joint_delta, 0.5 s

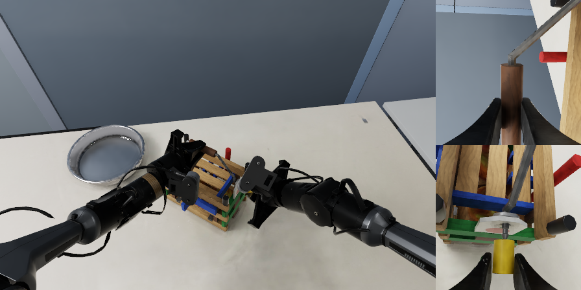R joints 31 86 -50 0 20 -30, 349 -111 151, 53 38 -76, 78 -58 25, 16. L joints -20 105 -55 37 -36 61, 428 7 232, 66 -72 -20, -16 12 -98, 17. Camera 0 7 746, 65 -7 -76, -10 -99 0

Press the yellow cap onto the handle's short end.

R490488507536500456484 L499500499504501492486
